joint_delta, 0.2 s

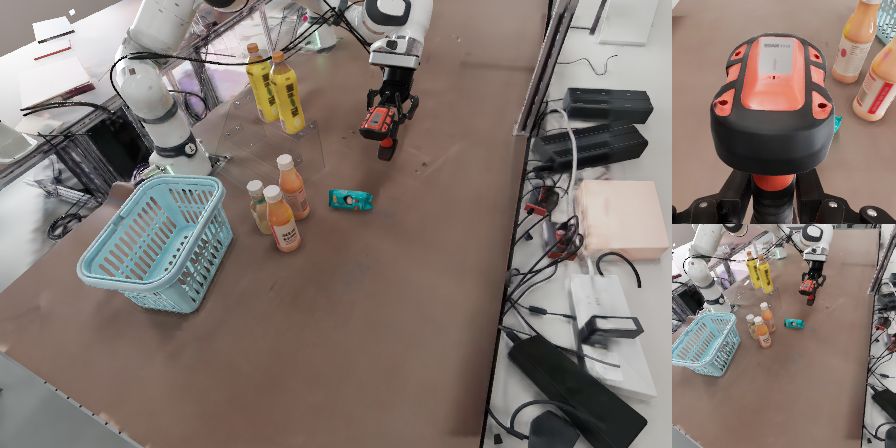R joints 49 48 -30 -74 -18 95 120, 634 152 167, -4 -71 -70, -100 3 3, 33. Camera 874 -607 718, -33 57 -75, 92 38 -11

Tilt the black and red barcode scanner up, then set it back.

R498426517396503588437467
